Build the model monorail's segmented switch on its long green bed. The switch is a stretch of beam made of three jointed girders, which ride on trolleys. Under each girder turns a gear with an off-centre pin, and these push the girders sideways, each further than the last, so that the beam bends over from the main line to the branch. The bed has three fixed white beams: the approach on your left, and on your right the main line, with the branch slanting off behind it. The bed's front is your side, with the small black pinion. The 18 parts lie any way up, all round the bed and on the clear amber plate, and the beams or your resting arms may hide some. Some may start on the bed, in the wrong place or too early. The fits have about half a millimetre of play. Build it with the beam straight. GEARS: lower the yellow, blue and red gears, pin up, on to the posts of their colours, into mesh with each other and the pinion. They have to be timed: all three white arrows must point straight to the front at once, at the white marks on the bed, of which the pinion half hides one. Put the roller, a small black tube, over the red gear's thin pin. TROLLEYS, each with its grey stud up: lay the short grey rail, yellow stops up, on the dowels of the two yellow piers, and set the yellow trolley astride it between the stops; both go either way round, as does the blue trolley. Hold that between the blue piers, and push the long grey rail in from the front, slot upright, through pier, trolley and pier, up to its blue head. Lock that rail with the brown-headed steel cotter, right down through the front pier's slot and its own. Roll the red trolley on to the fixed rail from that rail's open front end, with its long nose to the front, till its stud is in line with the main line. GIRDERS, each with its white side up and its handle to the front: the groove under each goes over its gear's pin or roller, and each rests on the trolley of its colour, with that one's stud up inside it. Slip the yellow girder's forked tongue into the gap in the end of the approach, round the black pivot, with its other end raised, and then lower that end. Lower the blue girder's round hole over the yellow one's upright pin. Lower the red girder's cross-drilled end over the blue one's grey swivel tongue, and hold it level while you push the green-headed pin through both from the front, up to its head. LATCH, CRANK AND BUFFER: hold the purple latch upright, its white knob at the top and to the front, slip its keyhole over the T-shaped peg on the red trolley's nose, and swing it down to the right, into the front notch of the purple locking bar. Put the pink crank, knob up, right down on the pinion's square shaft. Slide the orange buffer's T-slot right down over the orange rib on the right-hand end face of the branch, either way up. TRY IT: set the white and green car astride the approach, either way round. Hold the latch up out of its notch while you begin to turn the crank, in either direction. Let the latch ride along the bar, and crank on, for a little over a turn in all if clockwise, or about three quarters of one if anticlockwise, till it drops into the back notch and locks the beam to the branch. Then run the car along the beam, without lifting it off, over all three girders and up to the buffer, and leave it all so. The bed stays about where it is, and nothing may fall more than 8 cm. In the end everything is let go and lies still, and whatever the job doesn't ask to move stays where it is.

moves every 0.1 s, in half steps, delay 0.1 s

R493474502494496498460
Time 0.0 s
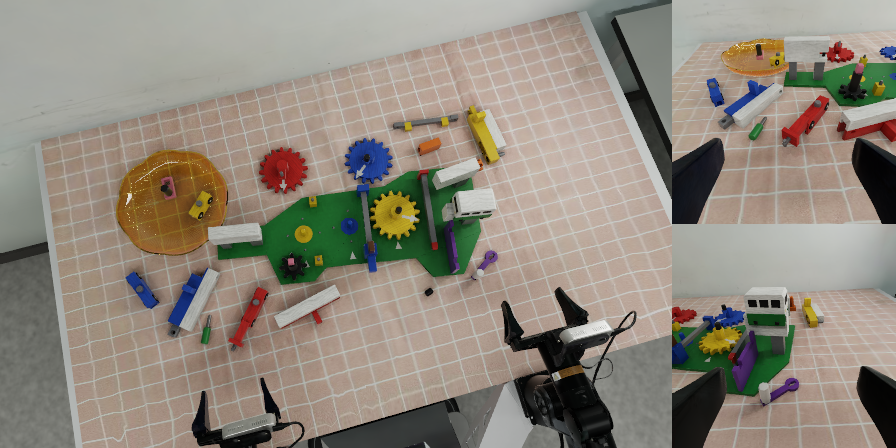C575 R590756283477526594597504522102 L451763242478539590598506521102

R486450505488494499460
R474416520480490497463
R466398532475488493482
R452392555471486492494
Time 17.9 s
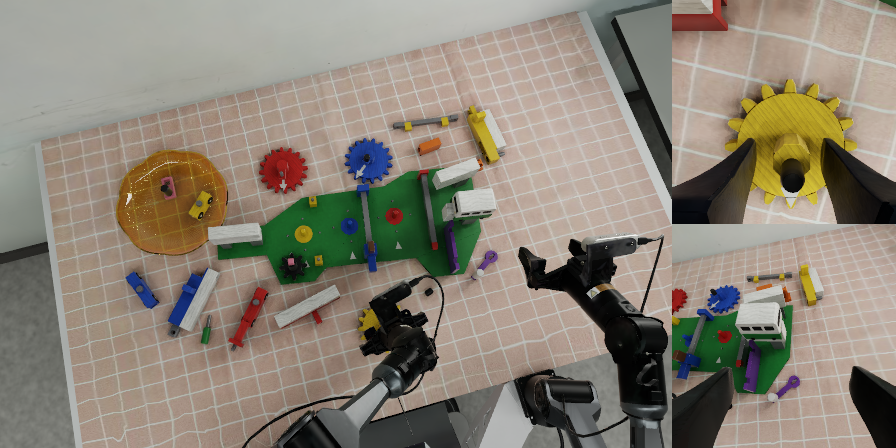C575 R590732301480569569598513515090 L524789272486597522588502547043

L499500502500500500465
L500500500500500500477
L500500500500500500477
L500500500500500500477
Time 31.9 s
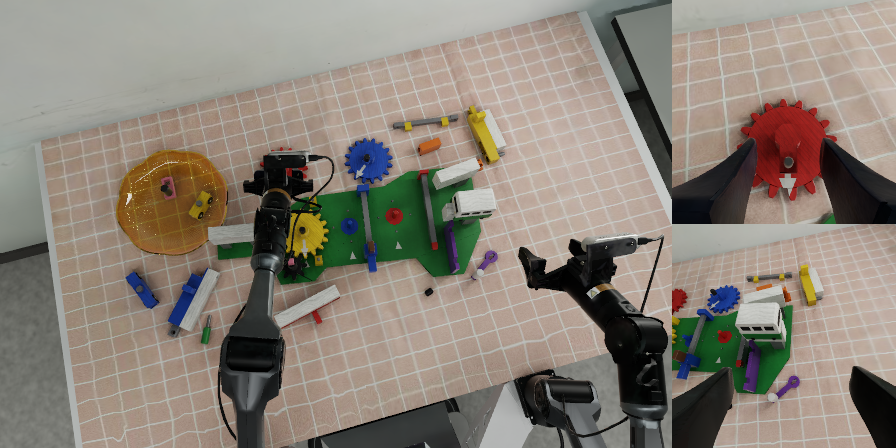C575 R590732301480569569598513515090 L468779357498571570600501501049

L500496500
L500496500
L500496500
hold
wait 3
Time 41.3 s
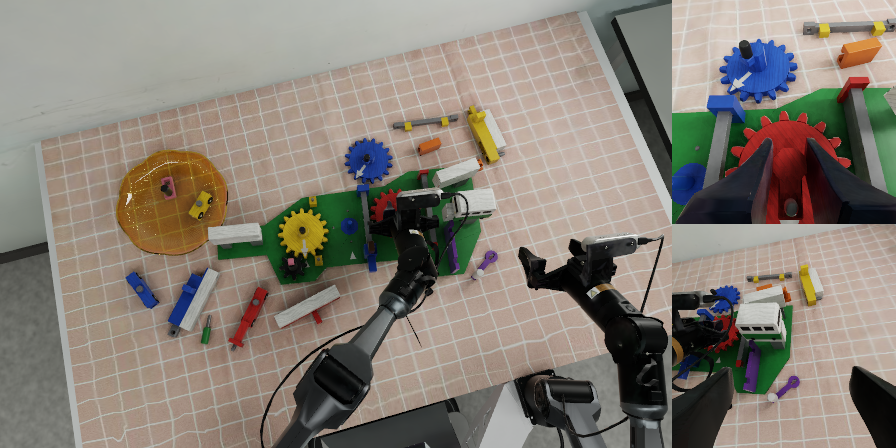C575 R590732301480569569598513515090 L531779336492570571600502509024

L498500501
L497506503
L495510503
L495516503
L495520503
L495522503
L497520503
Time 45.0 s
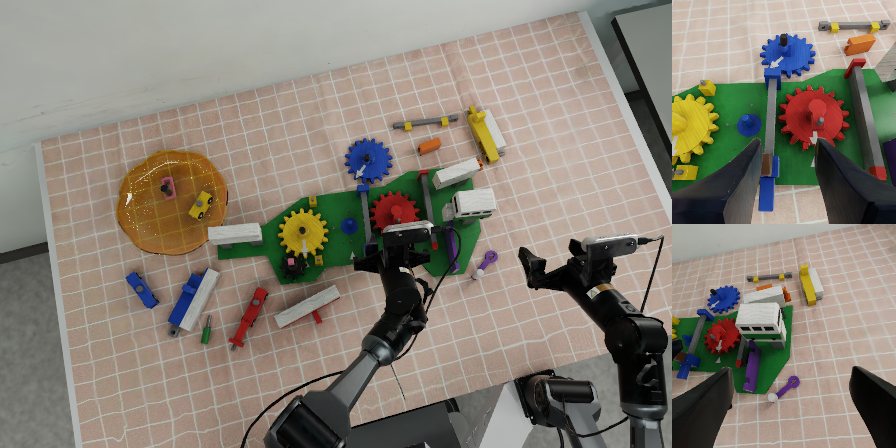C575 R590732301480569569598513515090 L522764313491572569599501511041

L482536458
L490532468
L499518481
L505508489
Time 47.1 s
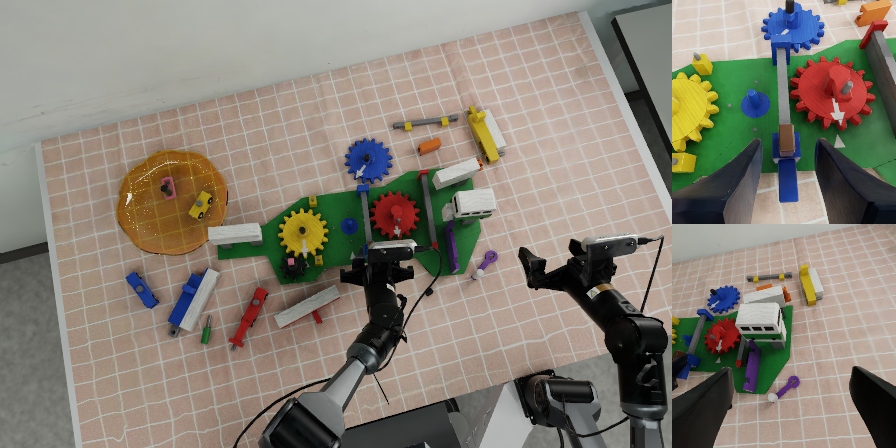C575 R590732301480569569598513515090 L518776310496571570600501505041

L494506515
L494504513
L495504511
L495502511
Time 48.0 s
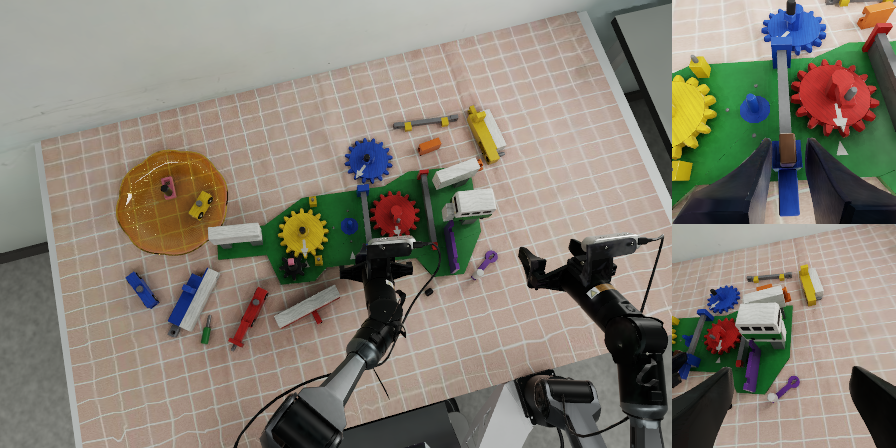C575 R590732301480569569598513515090 L517777312496571571600500506018

L500500500499500502489
L502500501500500500489
L502500501500500500489
hold
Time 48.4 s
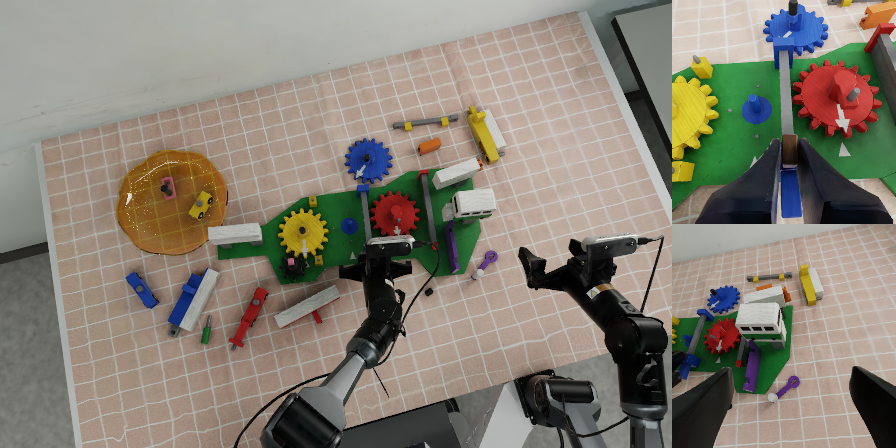C575 R590732301480569569598513515090 L517777313495571571600501506012

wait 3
L500496500
L499492502502502501490
L499488502
L500482500
L500482500
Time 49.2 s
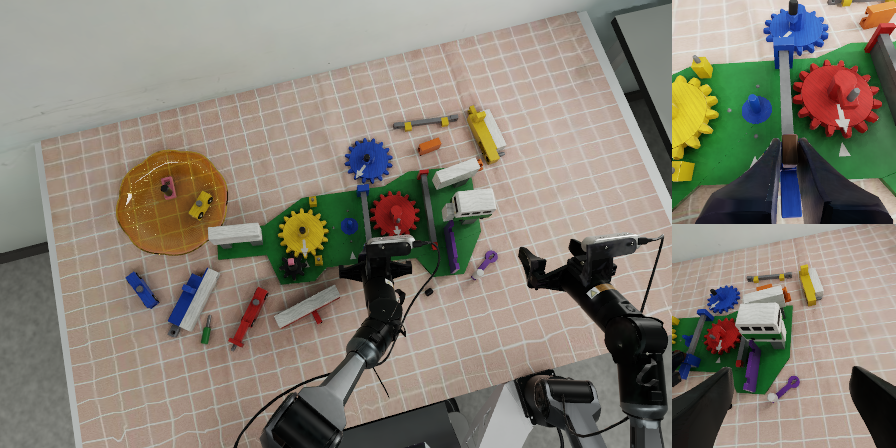C575 R590732301480569569598513515090 L517777313495571570600501506012

L500476500
L500470500
L500470500
L500466500
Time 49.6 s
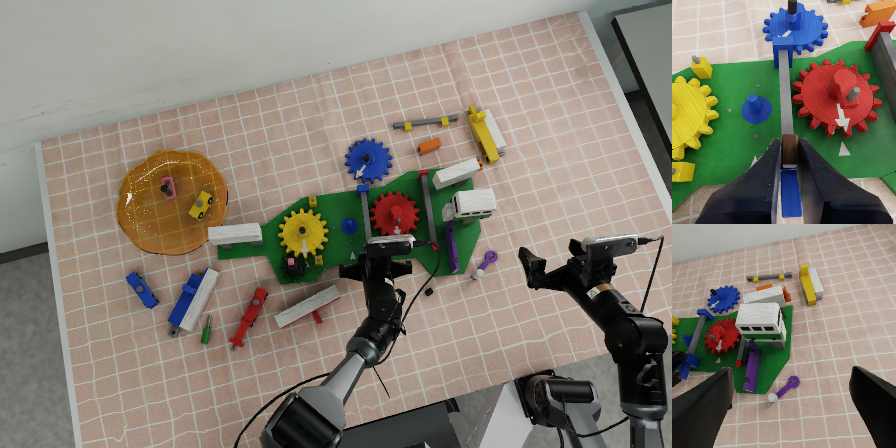C575 R590732301480569569598513515090 L517777313495572570600501505012

L498462499
L498462501
L498460501
L498460499
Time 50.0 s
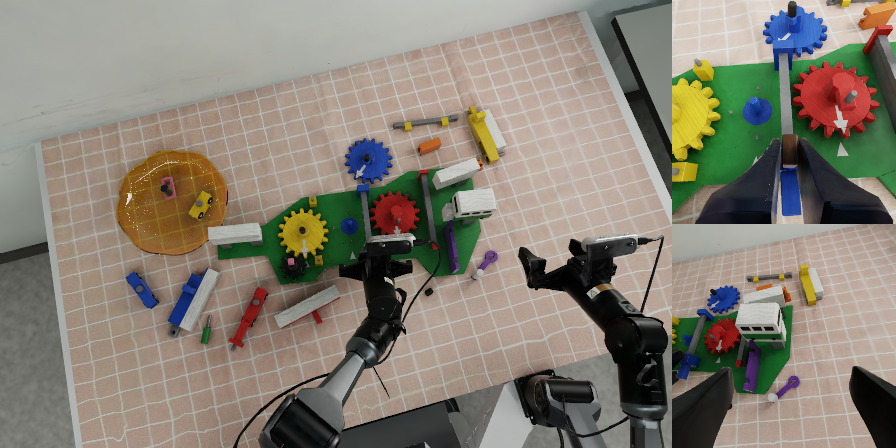C575 R590732301480569569598513515090 L517776313495572570600501505012

L498462499
L498458501
L498456501
L498458499
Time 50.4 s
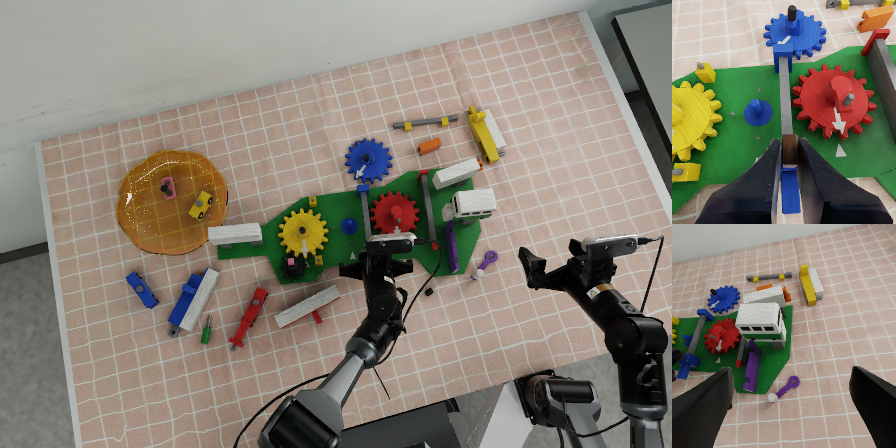C575 R590732301480569569598513515090 L517774313495572569600502505012

L498462499
L498468499
L498474499
L498476499
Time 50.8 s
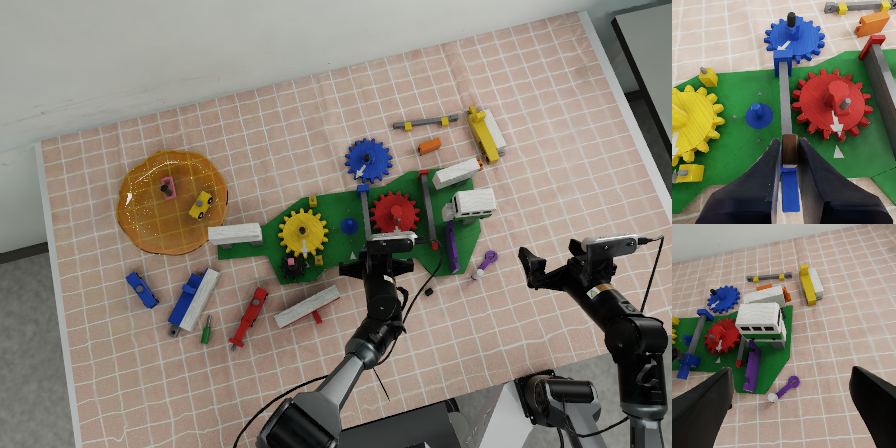C575 R590732301480569569598513515090 L517771313496571570600501505012

L498480499
L498494499
hold
L499504498
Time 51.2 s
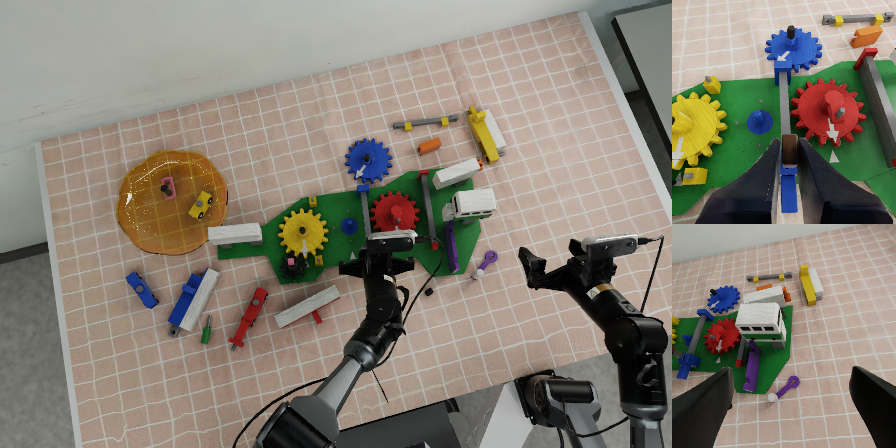C575 R590732301480569569598513515090 L517768313496570571600500505012

L501504498
L501504498
L501504498
L501504498
hold
L501504498
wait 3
L498486493498506506490
L495470486498510514490
L486468469494520531490
L477474456489528542490
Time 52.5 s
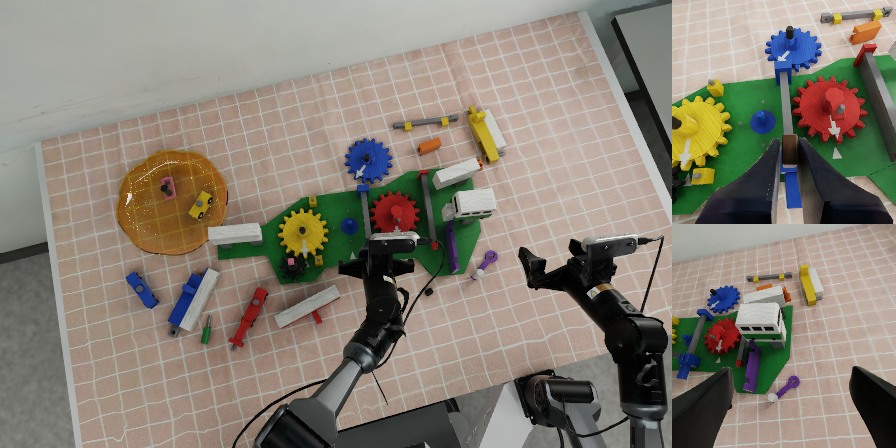C575 R590732301480569569598513515090 L516765311494570571600508500012

L466486443483538555490
L461494436479542561490
L458500433479546563490
L457502430477546562490
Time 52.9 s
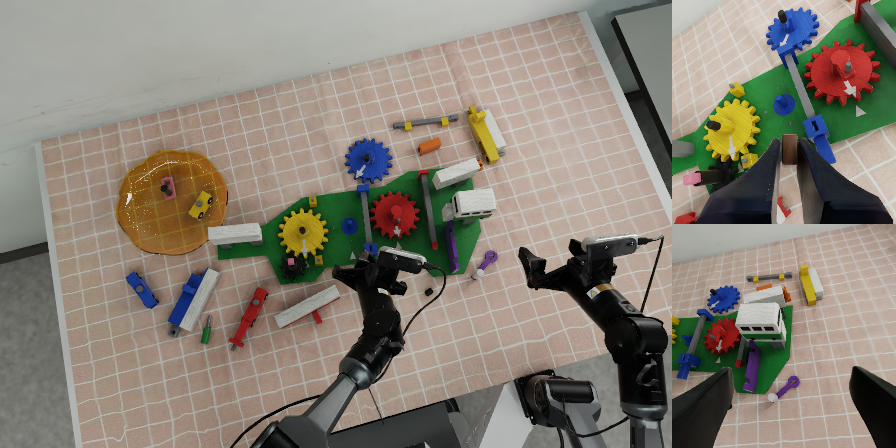C575 R590732301480569569598513515090 L510763302486574566588539474012

L452506431477548560490
L450508431477548560490
L448510430477548560490
L448508432476548560490
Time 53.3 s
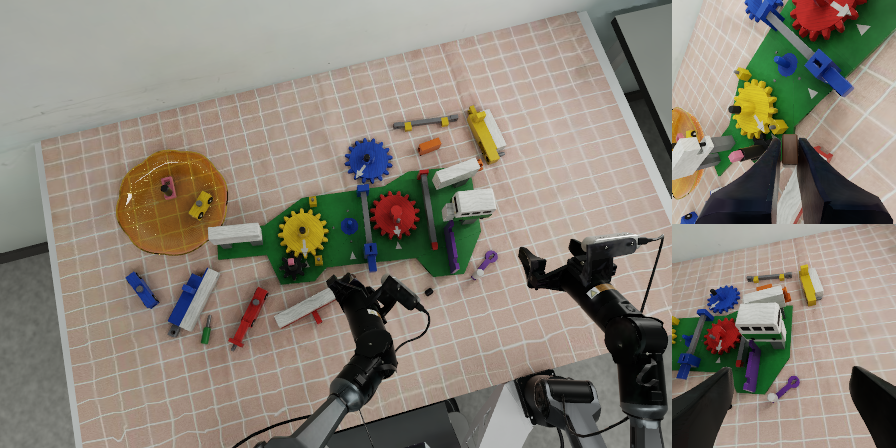C575 R590732301480569569598513515090 L503764292479576562563559449012

L445508433476548560490
L445506433474550559490
L443508435472550559490
L441508436472550559490
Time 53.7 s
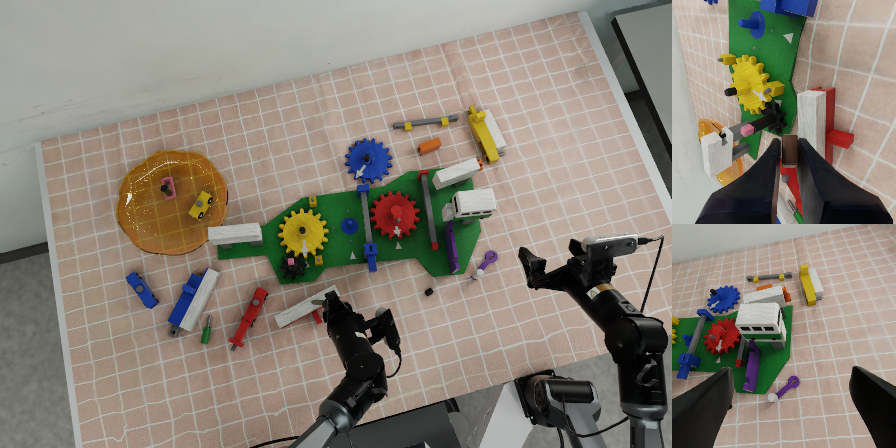C575 R590732301480569569598513515090 L494764281470576558522565427012

L439510436470548556490
L438512438470548558490
L438520444468548558490
L437530448468548558490
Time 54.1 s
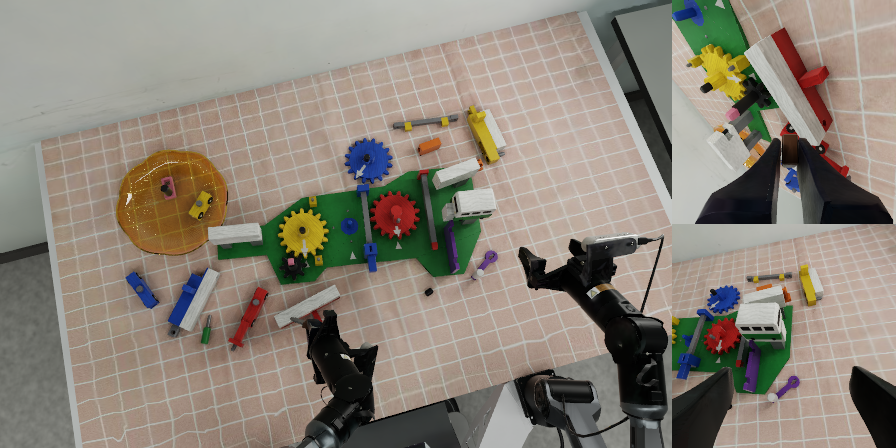C575 R590732301480569569598513515090 L484766271462574555480552417011

L440544455468548556490
L441554459469548554490
L447560465471544546490
L455566469471542540490
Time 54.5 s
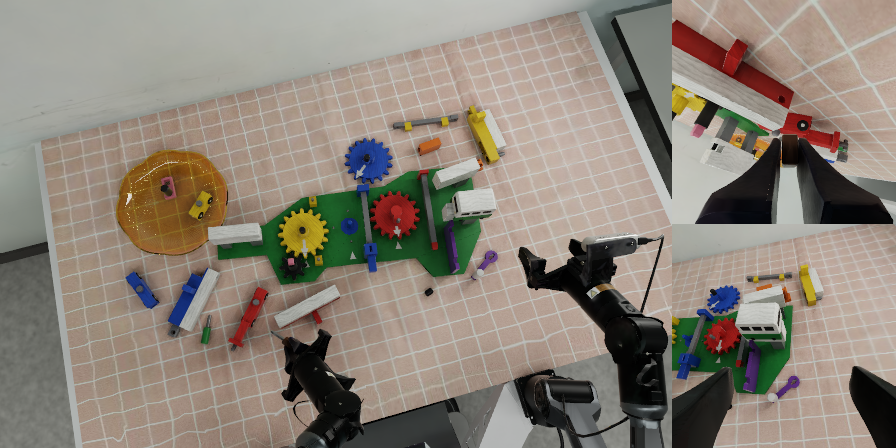C575 R590732301480569569598513515090 L473774262453571553442521421011

L466568474473534532490
L471568476476528527490
L483558485485518517490
L492550492492508506490
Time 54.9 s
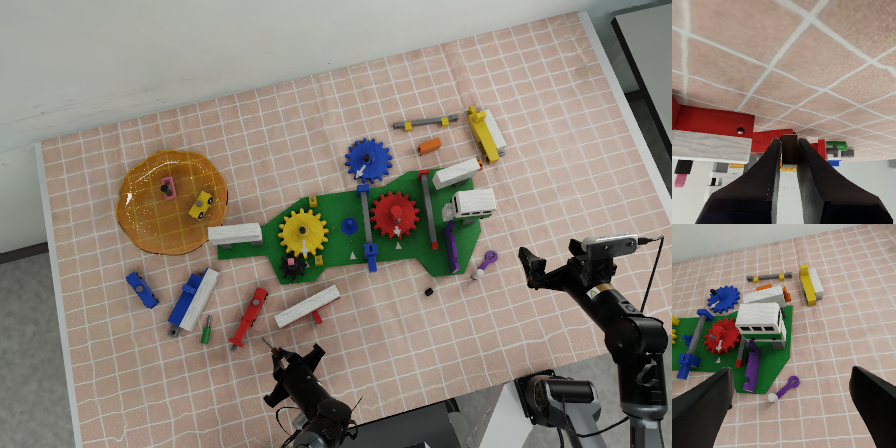C575 R590732301480569569598513515090 L468782259451570552428502430011

L499532498
L499520498
L497510497
L493508494
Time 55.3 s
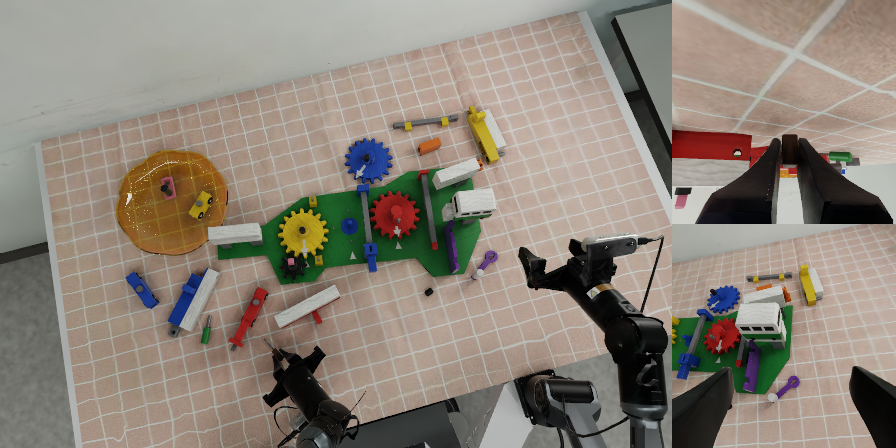C575 R590732301480569569598513515090 L468787259452570553426501433011

L493508494
L493508494
L495506497
L497504497
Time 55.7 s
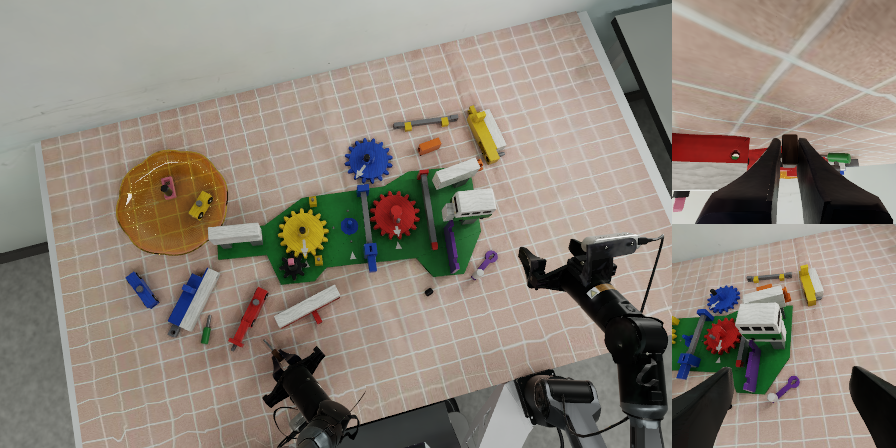C575 R590732301480569569598513515090 L468787258452570552426500433011

hold
hold
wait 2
L498504499
L498510499
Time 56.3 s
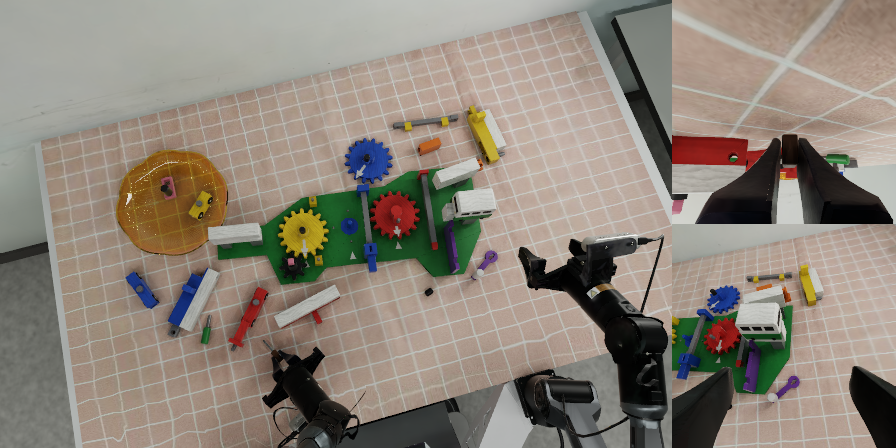C575 R590732301480569569598513515090 L468788258452570552426500432011

L498512499
L499512502
L499512502
L499512502
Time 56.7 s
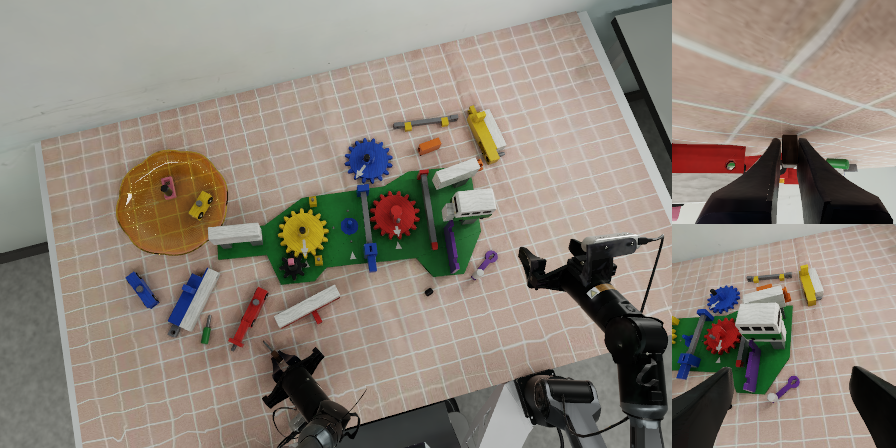C575 R590732301480569569598513515090 L467790258451570552427499432011

L500508500
L500500500
L500500500500500500490
hold
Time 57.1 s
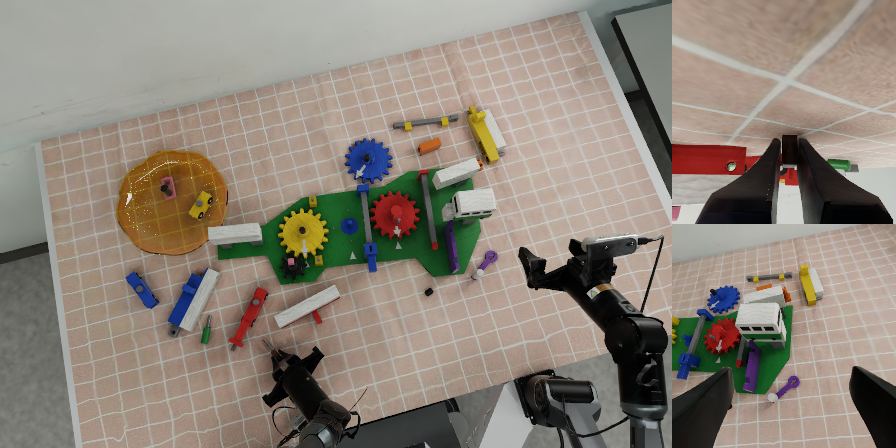C575 R590732301480569569598513515090 L467790258451570553427500432011

hold
L500500500500500500526
L500500500500500500526
L500500500500500500518
hold
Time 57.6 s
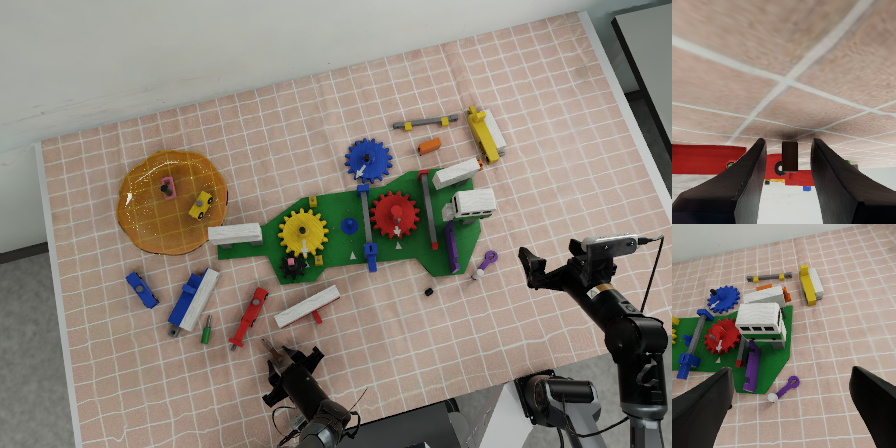C575 R590732301480569569598513515090 L467790258451570553427500432035

hold
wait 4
L514482487
L526464472
L544456477508486488500
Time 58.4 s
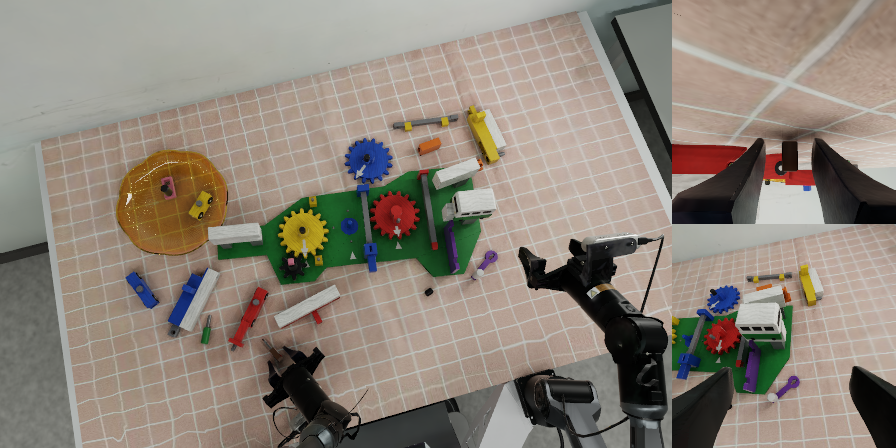C575 R590732301480569570598513515090 L469789256452570553426500432035

L556456490515470475500
L563466513523454461506
L563476527527444453506
L561480535528440450500
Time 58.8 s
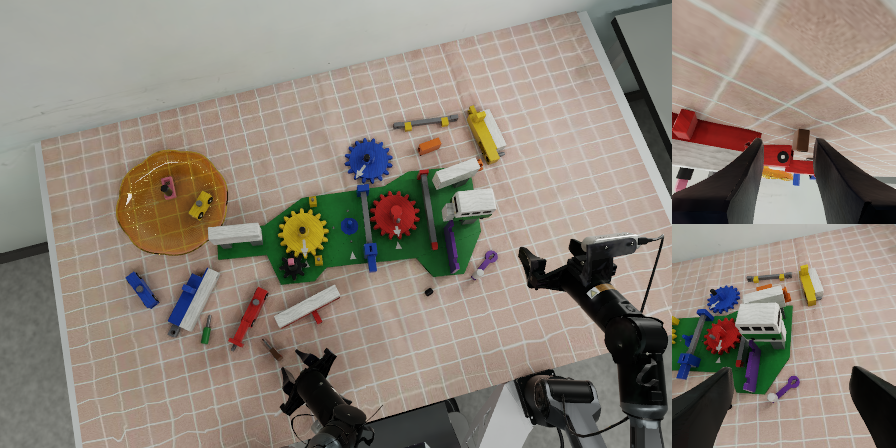C575 R590732301480569570598513515090 L478784257454573550443519420041

L558484538528438450500
L557486540526436449500
L559484543526436449500
L560482545527436447500
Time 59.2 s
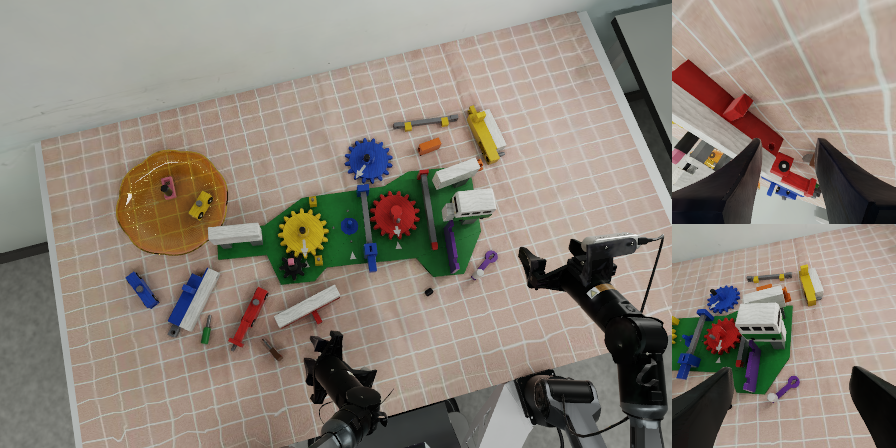C575 R590732301480569570598513515090 L487782263458578546482542411041

L560482547525438447500
L561480550525438447500
L563478552525438447500
L562476554523436444500
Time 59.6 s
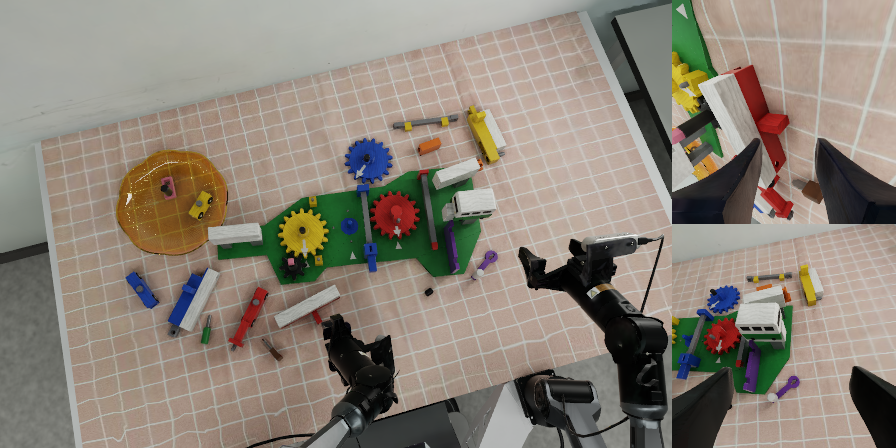C575 R590732301480569570598513515090 L496780270464583543525553419041

L560474555523436444500
L559470557521436444500
L559466559521438444500
L557468563521438444500
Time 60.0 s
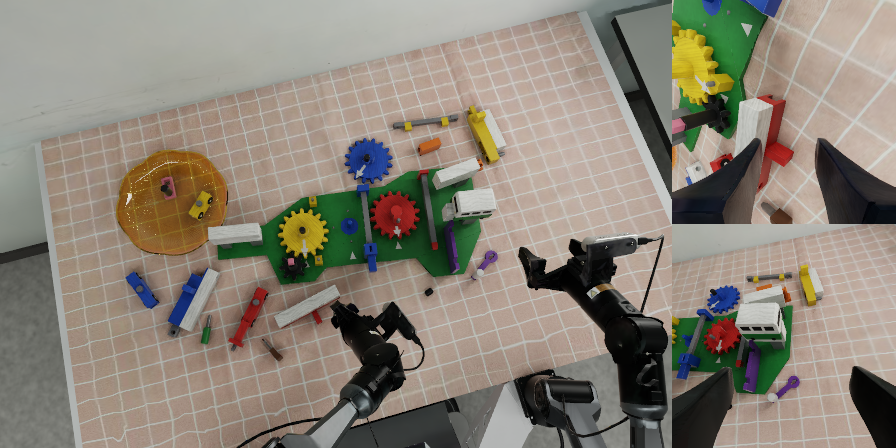C575 R590732301480569570598513515090 L503777278472586542561550439041

L555474565521438444500
L553484566521440444500
L549492565521442444500
L543496561518446449500
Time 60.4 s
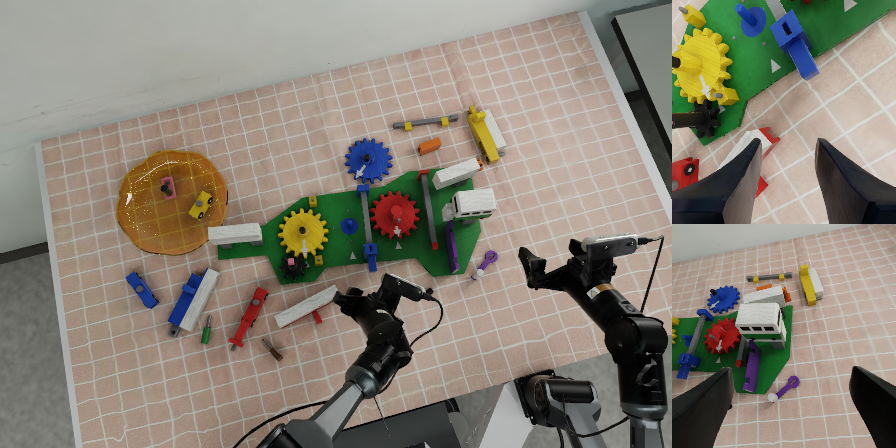C575 R590732301480569570598513515090 L510775287481588544589534470041

L540496559517452453500
L534494551513460458500
L531490546512466462500
L527488536510474470500
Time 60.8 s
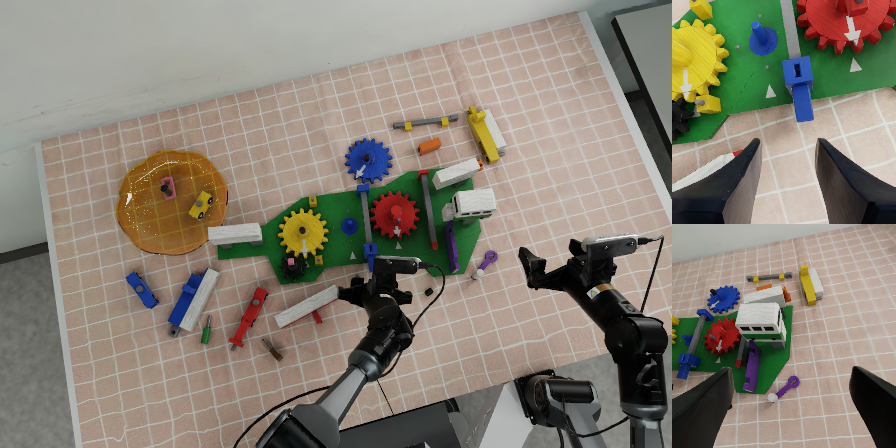C575 R590732301480569570598513515090 L515777295489588547599514497041

L523488531509478475500
L519486522507488483500
L515486514505494489500
L512484509505498491500
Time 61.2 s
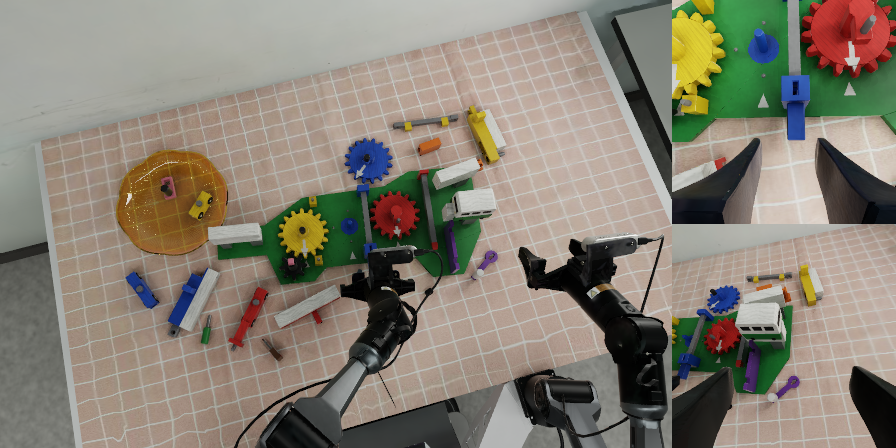C575 R590732301480569570598513515090 L517778298492587548600505508041

L512486509504498493500
L512486509504498493500
L510486509504498493500
L509486506503500495500
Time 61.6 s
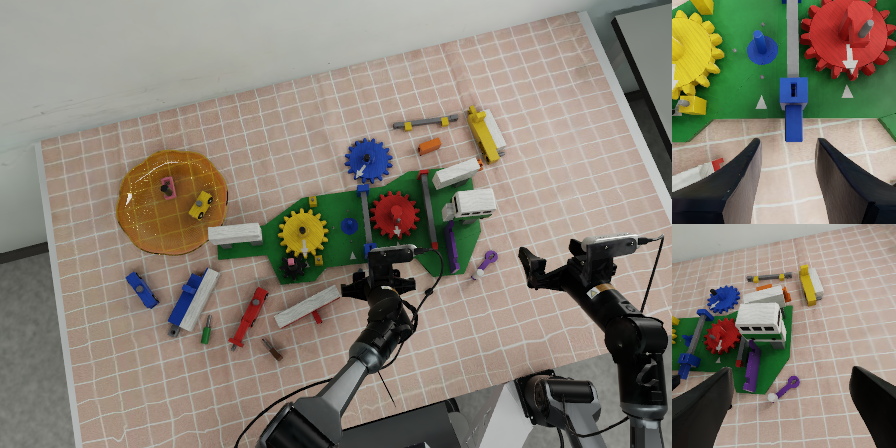C575 R590732301480569570598513515090 L518777299493587548600503509041

L505490505
L503492503
L501494502
L502496501
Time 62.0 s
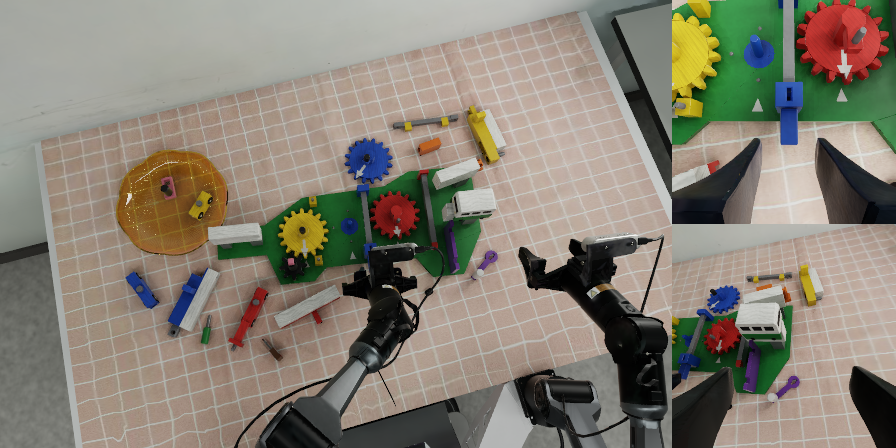C575 R590732301480569570598513515090 L518777300494587549600502510041

L500496500
L500496500
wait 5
L498508508
L495518517
L496530524
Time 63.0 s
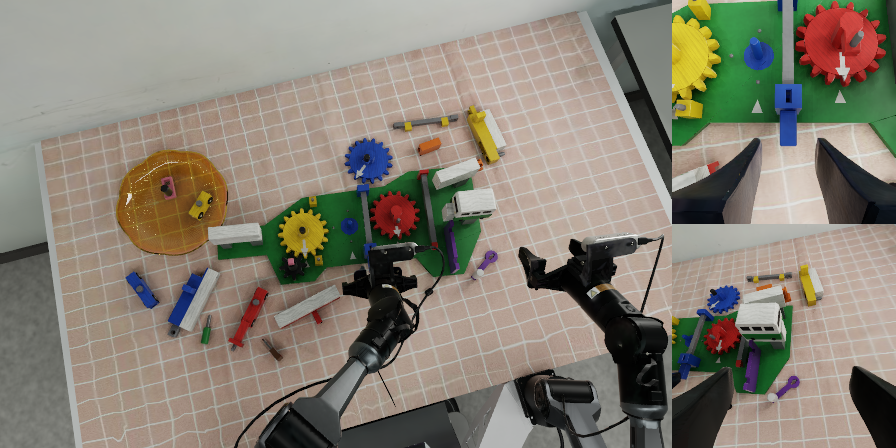C575 R590732301480569570598513515090 L518776300495587550600501510041

L496542524
L497542518
L498534514
L499526512
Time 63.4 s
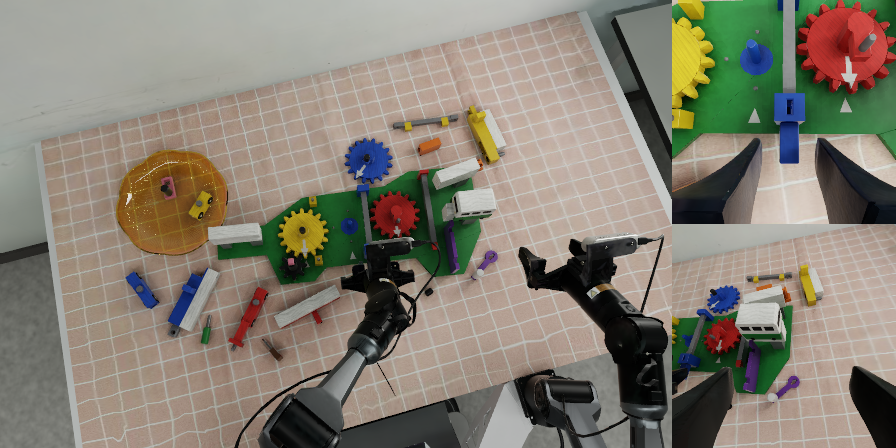C575 R590732301480569570598513515090 L518781303495587549600500510041

L498520508
L497516505
L497514503
L498512501
